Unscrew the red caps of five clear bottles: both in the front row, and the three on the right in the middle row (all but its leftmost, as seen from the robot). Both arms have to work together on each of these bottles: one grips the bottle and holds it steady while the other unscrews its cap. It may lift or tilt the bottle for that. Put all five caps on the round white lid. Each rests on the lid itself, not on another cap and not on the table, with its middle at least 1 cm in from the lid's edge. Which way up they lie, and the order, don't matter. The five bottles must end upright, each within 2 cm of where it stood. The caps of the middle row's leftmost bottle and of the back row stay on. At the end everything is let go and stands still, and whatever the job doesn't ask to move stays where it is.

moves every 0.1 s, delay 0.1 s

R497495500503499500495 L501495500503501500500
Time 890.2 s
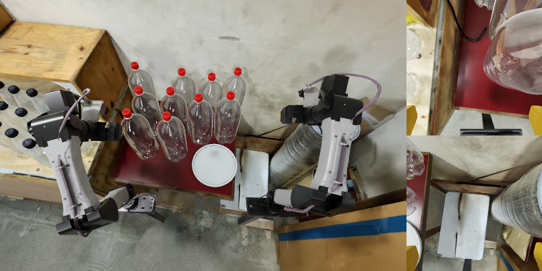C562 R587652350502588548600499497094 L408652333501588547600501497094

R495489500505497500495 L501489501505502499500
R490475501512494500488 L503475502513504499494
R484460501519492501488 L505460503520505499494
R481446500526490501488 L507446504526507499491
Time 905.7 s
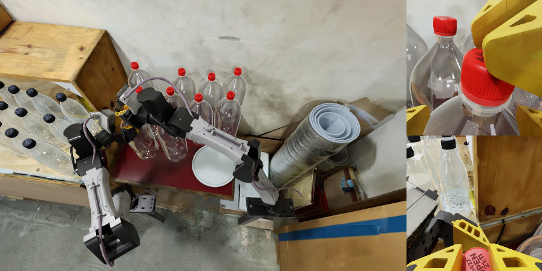C562 R425640348413532536539501592020 L428654350562510578578486439072

R499506498501483498500 L500506501
R497505495501482498500 L500506501
R496505496501483499500 L500506501
R493509499501486499500 L500506501
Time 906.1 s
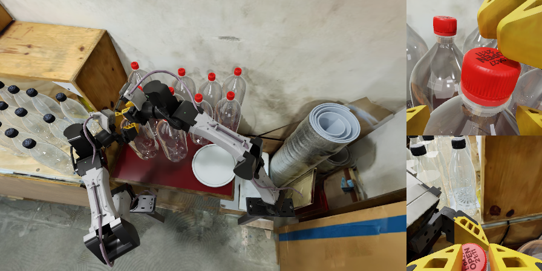C562 R427637348409531525527500596020 L428654350562510578578486439072

R491520501499489497500 L500506501
R489526502499493496528 L500506501
R490526503499495496528 L500506501
R490523502499498496515 L500506501
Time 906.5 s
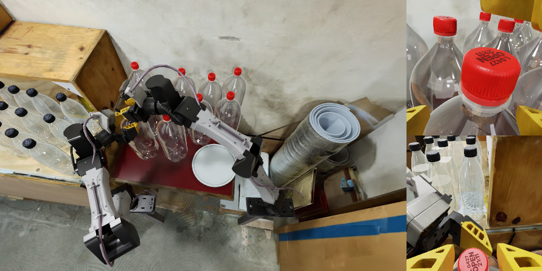C562 R427635347406530518519500598040 L428654350562510578578486439072

R490522501499500496500 L500505501
R491521502499506497506 L500505501
R492521505499511497506 L500505501
R494522505498515496500 L500506501
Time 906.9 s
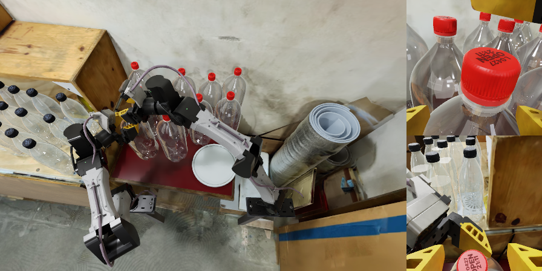C562 R426636348407530520521499598052 L428654350562510578578486439072

R498513502498517497500 L500506501
R501503502499517499494 L500506501
R503500502500517500494 L500506501
R502500503500514500494 L500506501
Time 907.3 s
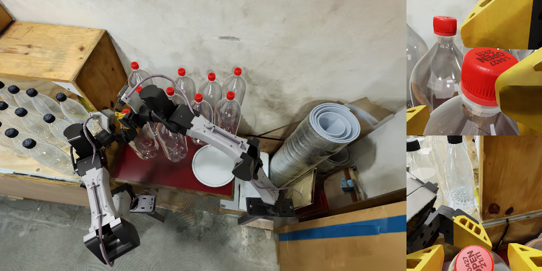C562 R425641348411533532534500594050 L428654350562510578578487439072

R501503502500510499500 L500506501
R501505502500507499500 L500506501
R500505502500504499500 L500506501
R500506500 L500506501
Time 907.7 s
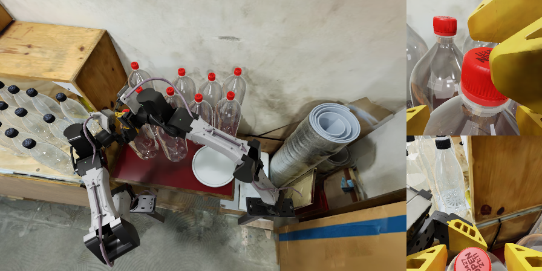C562 R426640348414532541543500590046 L428654350562510578578487439072

R499505499 L500506501
R499504498 L500506501
R499502498 L500506501
R499502499 L500506501
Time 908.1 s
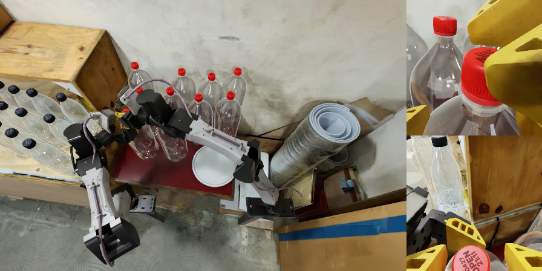C562 R426641348415533542544500590046 L428654350562510578578487439072

L500506501
L500506501
L500506501
L500506501
L500506501
L500506501
R500500500499500500494 L500506501
R500500500499500500494 L500506501
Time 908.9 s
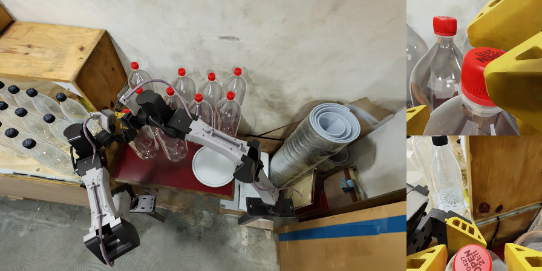C562 R425641348415533542544500590044 L428654350562510578578487439072

R500500500499500500488 L500506501
R500500500499500500488 L500506501
R500499501500498500488 L500506501
R501499504500497500489 L500506501
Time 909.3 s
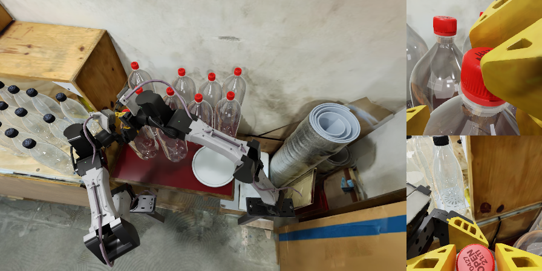C562 R425641348415533542544500590030 L428654350562510578578487439072

R501499502501492500490 L500506501
R500499499501487500494 L500506501
R500499498501483499494 L500506501
R500499498501481500494 L500506501
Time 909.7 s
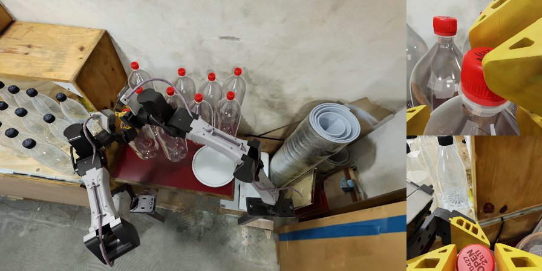C562 R425641348413533537539501592030 L428654350562510578578487439072

R499498499501481500504 L499506501
R498499500501481500500 L498506501
R497499501502485501500 L498506502
R497499502502489502500 L498506502
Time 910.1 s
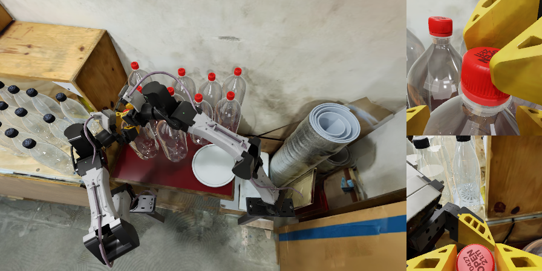C562 R426641347409535522524502597030 L429654350563510577577487438072

R497499503502493501518 L498506502
R497499504502495501518 L498506502
R496501502501498501513 L498506502
R494511501500500499500 L498506501
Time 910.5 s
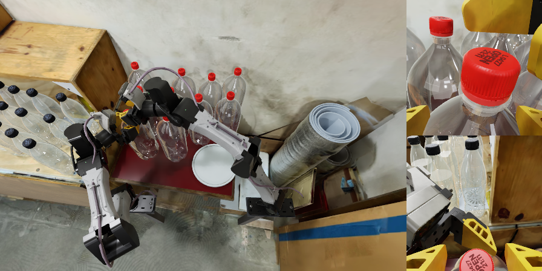C562 R426638346407532518519501598047 L429654350563510577578487438072

R494513503500505498507 L498506501
R495514505500510498506 L498506501
R497514505499515498500 L498506501
R499509503499517498500 L498506501
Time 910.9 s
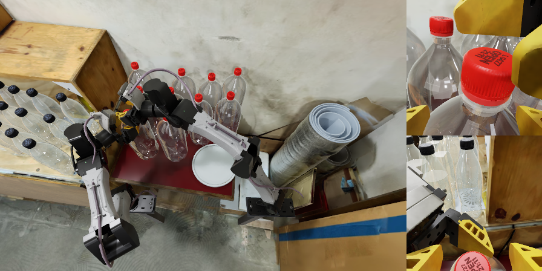C562 R425640348408532522524500597053 L429654350563510577578487438072

R503499502500518500494 L498506501
R505493504501517501494 L499506501
R505495504501514501494 L499506501
R504498504500510501500 L499506501
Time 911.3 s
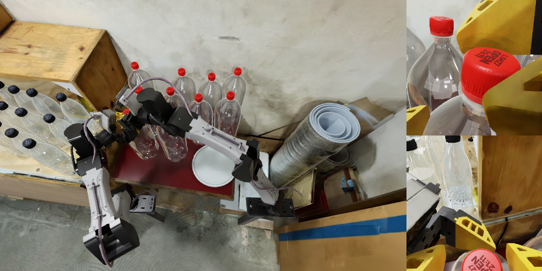C562 R424641347413534535538500593048 L429654350563510577578487439072

R503499504500507501500 L499506501
R502499502500504500500 L499506501
R502498501 L499506501
R501497500 L499506501
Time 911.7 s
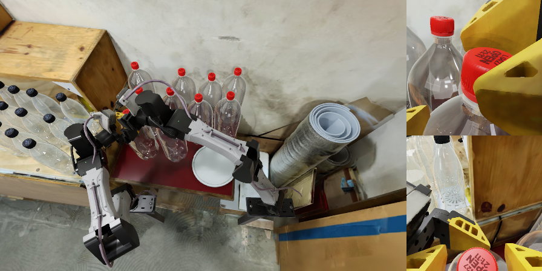C562 R425642348415533541544500590046 L429654350563510577578487439072

R501497499 L499506501
R501497499 L499506501
R501497499 L499506501
R501497500 L499506501
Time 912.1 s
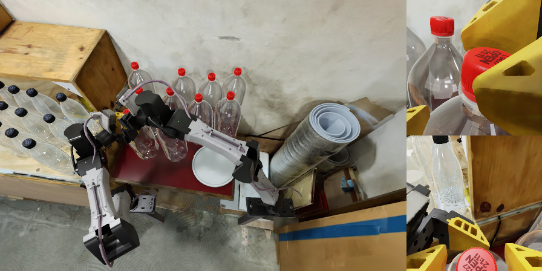C562 R425642348416534542544500590046 L429654350563510577578487439072

R501497500 L499506501
R501496500 L499506501
R501496500 L499506501
R501496500 L499506501
R501496500 L499506501
R501496500500500501494 L499506501
R500497500500500501494 L499506501
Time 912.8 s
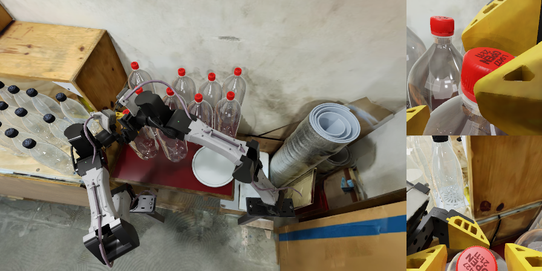C562 R425642348416534542544500590045 L429654350563510577578487439072

R500497500500500501488 L499506501
R500498499500500501488 L499506501
R500499502500498501488 L499506501
R500501504500496501489 L499506501
